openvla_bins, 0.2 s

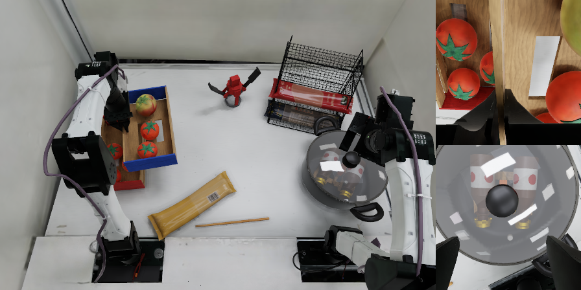R 397 20 809, 27 -4 96, 88 41 -23, 87. L -296 -56 943, -2 35 93, 98 -16 9, 5. Camera 951, 1 -49 -87

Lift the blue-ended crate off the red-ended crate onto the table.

128 128 128 128 128 128 254 146 126 130 128 124 121 0
